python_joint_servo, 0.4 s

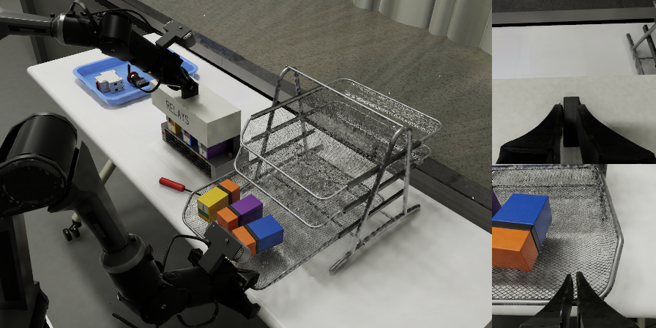R joints -28 100 -21 -38 -51 12, 344 -370 54, 87 4 -49, 5 -100 0, 0. L joints -36 121 -108 33 51 -52, 490 36 195, 70 2 -71, 2 -100 -2, 14. Camera 4 -789 704, 49 63 -61, 79 -61 1
right.servo_j([-0.492, 1.754, -0.361, -0.665, -0.890, 0.204])
right.gripper.move(0.000)
left.servo_j([-0.637, 2.111, -1.886, 0.568, 0.882, -0.905])
left.gripper.move(0.014)

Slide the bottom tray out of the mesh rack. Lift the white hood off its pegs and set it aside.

right.servo_j([-0.506, 1.742, -0.330, -0.697, -0.855, 0.220])
left.servo_j([-0.518, 1.980, -1.834, 0.465, 0.857, -0.734])
left.gripper.move(0.000)
